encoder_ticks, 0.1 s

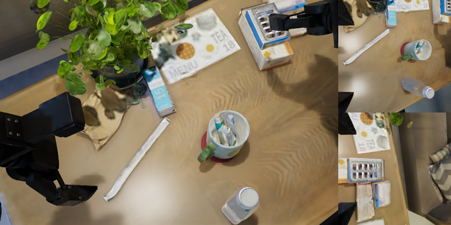R joints 71 -93 -50 -120 -113 12 -44, 475 -409 207, 63 -14 -77, -21 -98 0, 108. L joints -51 52 -55 -122 7 44 -77, 381 96 238, -11 -49 -86, -97 24 -1, 108. Camera 161 68 882, 33 -18 -92, -48 -88 0
2859,991,1483,681,763,2188,1545,108,1473,2645,1428,657,2127,2551,1176,108

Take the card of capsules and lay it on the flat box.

done
